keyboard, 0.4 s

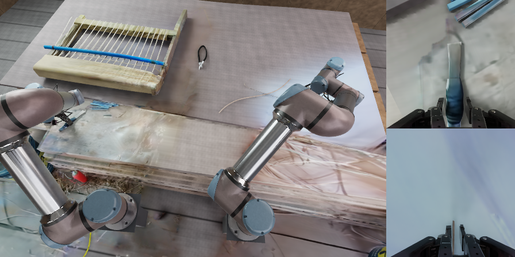R 716 1030 743, 4 100 -1, -29 0 -96, 16. L -744 1088 621, 0 100 0, 80 0 -60, 39. Camera 1107, 1 88 47, 100 -1 0

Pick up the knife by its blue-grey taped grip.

L> x4
